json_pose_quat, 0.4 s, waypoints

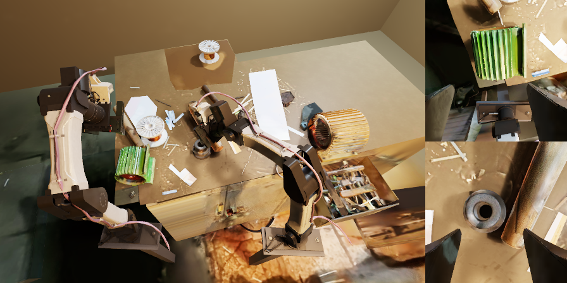R 375 33 295, 45 58 -67, 79 -61 1, 74. L 275 358 455, 45 0 -89, 1 -100 1, 87. Camera -149 -11 1064, 54 2 -84, 4 -100 0
{"right": {"position": [0.375, 0.033, 0.295], "rotation": [0.175, -0.819, -0.407, -0.365], "gripper": 0.074}, "left": {"position": [0.275, 0.358, 0.455], "rotation": [0.003, 0.972, 0.005, 0.233], "gripper": 0.087}}

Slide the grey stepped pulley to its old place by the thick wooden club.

{"right": {"position": [0.382, 0.063, 0.283], "rotation": [0.197, -0.794, -0.458, -0.347]}, "left": {"rotation": [0.003, 0.972, 0.006, 0.234]}}
